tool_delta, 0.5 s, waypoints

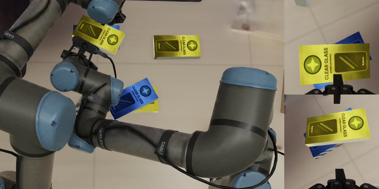R -139 1109 449, 7 84 53, 89 20 -42, 0. L -71 1100 590, -24 97 -5, -89 -20 42, 0. Camera 1236, 6 96 28, 100 -6 0

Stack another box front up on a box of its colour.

R519495541491505493499 L470508523511498500499
